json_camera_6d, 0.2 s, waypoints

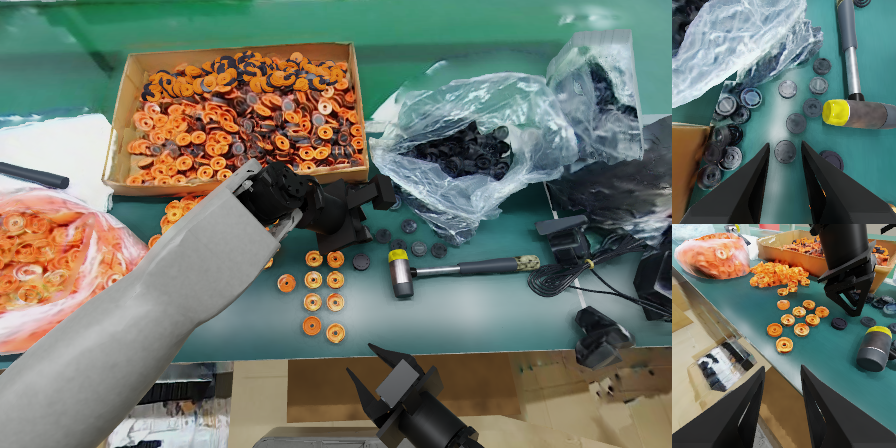R 40 194 470, -62 -37 70, 71 -64 29, 42. L 46 8 573, 61 22 77, 18 90 -39, 38. Camera 547, 0 -40 -92
{"right": {"position": [0.040, 0.194, 0.470], "rotation": [-0.338, -0.675, -0.656, 0.709, -0.641, 0.294], "gripper": 0.042}, "left": {"position": [0.046, 0.008, 0.573], "rotation": [0.776, -0.373, -0.508, 0.176, 0.903, -0.393], "gripper": 0.038}}

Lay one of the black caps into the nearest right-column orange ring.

{"right": {"position": [0.040, 0.194, 0.470], "rotation": [-0.338, -0.675, -0.656, 0.709, -0.641, 0.294], "gripper": 0.042}, "left": {"position": [0.047, 0.010, 0.576], "rotation": [0.777, -0.376, -0.505, 0.179, 0.901, -0.395], "gripper": 0.039}}
